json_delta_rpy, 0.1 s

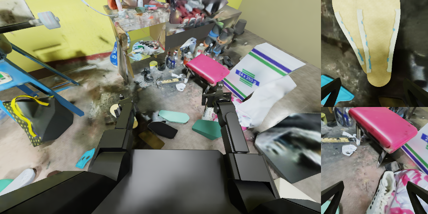R 605 -279 263, 84 -10 -53, -2 -99 17, 99. L 545 251 117, 12 22 -97, 48 -87 -13, 95. Base. Camera 218 25 777, 51 0 -86, 1 -100 0

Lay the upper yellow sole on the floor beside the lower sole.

{"left": {"position": {"x": 0.7, "y": -3.0, "z": 0.4}, "rotation": {"roll": 0.0, "pitch": -0.1, "yaw": 0.5}, "grip": 0.96}}
